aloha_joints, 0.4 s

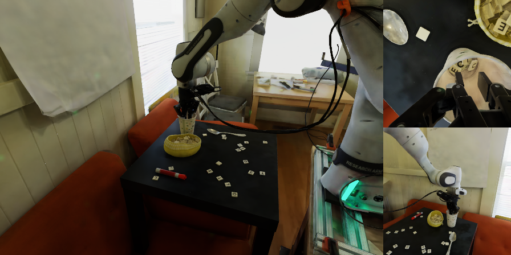R joints 4 36 -16 -103 13 136 5, 639 -116 87, -2 0 -100, 39 92 -1, 26. Camera 206 666 520, 41 -78 -47, -88 -47 1
[0.074, 0.626, -0.277, -1.791, 0.234, 2.368, 0.093, 0.30]

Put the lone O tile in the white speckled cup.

[0.087, 0.523, -0.297, -1.825, 0.204, 2.323, 0.095, 0.31]
